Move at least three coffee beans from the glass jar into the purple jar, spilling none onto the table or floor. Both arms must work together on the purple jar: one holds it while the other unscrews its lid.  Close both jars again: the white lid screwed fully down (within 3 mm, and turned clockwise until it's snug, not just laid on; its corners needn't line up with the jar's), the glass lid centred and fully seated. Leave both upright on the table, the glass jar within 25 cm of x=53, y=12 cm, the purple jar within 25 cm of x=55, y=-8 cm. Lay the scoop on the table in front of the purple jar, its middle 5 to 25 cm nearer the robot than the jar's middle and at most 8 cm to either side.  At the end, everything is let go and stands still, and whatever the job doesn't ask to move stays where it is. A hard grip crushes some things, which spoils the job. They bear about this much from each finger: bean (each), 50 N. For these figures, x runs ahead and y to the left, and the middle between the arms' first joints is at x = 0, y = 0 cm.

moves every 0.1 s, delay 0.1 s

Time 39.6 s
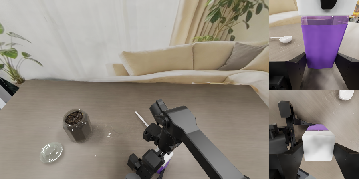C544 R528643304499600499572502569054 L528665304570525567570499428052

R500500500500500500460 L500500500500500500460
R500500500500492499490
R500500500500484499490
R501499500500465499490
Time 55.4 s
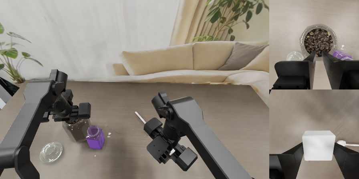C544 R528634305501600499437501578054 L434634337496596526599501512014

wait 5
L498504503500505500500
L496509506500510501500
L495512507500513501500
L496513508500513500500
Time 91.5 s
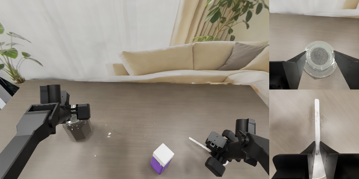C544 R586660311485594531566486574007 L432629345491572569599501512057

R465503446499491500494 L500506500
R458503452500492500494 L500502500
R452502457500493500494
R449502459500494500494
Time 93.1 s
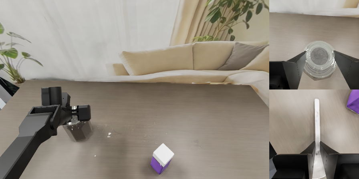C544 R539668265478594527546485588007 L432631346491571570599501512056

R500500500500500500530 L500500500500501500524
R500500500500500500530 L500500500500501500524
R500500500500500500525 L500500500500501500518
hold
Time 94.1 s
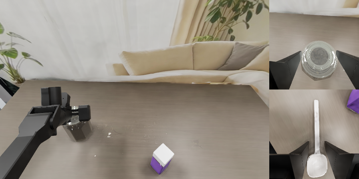C544 R539668265478594527545485588035 L432631345491571570599500512080

R500463500 L503481480
R500456500 L503477476
R500461500 L503480479
R500472500 L502486485
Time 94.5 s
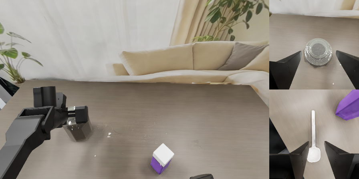C544 R539654265478594527545485588035 L433623338491571570599500512080

R500487500 L501493493
R500496500 L500497498
hold
hold
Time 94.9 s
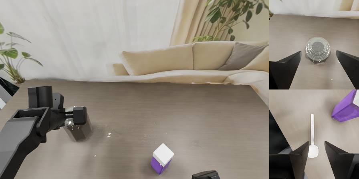C544 R539648265478594527545485588035 L433621335491571570599500512080

hold
hold
hold
hold
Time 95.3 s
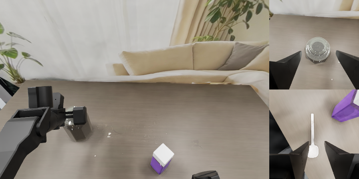C544 R539649265478594527545485588035 L433621335491571570599500512080

hold
hold
hold
hold
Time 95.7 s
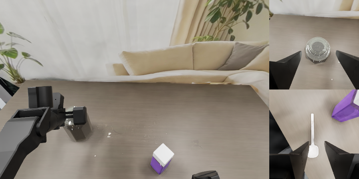C544 R539649265478594527545485588035 L433621335491571570599500512080

hold
hold
hold
hold
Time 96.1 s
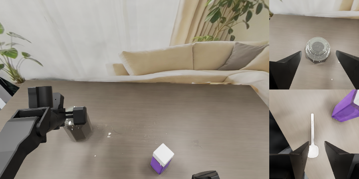C544 R539649265478594527545485588035 L433621335491571570599500512080

done
